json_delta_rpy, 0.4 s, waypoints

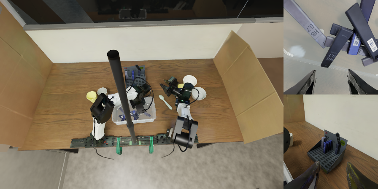R 342 -209 238, 70 70 -10, 71 -70 10, 39. L 250 -24 69, 4 2 -100, -35 94 0, 47. Camera -166 -43 1007, 48 -2 -88, -4 -100 0

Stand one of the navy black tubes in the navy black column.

{"right": {"position": {"x": -7.7, "y": 0.6, "z": -3.4}, "rotation": {"roll": -0.4, "pitch": -0.4, "yaw": 0.6}}, "left": {"position": {"x": 3.0, "y": 0.1, "z": -5.7}, "rotation": {"roll": 1.5, "pitch": -1.0, "yaw": -1.0}, "grip": 0.50}}
